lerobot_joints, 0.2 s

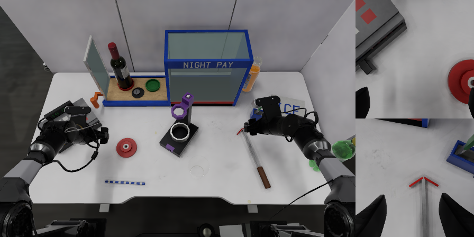R joints 1 87 -52 18 34 -26, 352 -264 146, 47 21 -86, 25 -96 -10, 53. L joints 0 83 -46 -1 37 0, 308 311 120, 34 0 -94, 1 -100 1, 99. Camera -4 -9 855, 47 2 -88, 2 -100 -1
{"right_j1.pos": 1.1, "right_j2.pos": 87.1, "right_j3.pos": -51.7, "right_j4.pos": 18.0, "right_j5.pos": 33.7, "right_j6.pos": -26.2, "right_grip.pos": 53, "left_j1.pos": 0.0, "left_j2.pos": 82.7, "left_j3.pos": -46.1, "left_j4.pos": -0.5, "left_j5.pos": 36.8, "left_j6.pos": 0.2, "left_grip.pos": 99}

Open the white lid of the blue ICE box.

{"right_j1.pos": -8.2, "right_j2.pos": 91.8, "right_j3.pos": -54.4, "right_j4.pos": 9.1, "right_j5.pos": 31.1, "right_j6.pos": -15.6, "right_grip.pos": 52, "left_j1.pos": 0.0, "left_j2.pos": 82.7, "left_j3.pos": -46.1, "left_j4.pos": -0.5, "left_j5.pos": 36.8, "left_j6.pos": 0.2, "left_grip.pos": 100}
